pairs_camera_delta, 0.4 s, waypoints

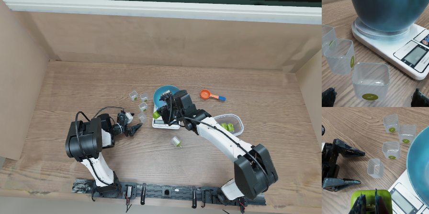R -6 19 827, -68 -6 73, 68 -41 60, 10. L -134 71 950, 76 -36 55, 61 68 -40, 72. Camera 928, 0 -46 -89

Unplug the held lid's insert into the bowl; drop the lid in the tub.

R: position x=+15 y=+8 z=+6 rotation rx=-4.7 ry=+6.5 rz=+8.3 grip=-10 | L: position x=+34 y=-4 z=-56 rotation rx=+2.8 ry=+3.2 rz=+1.0 grip=-6
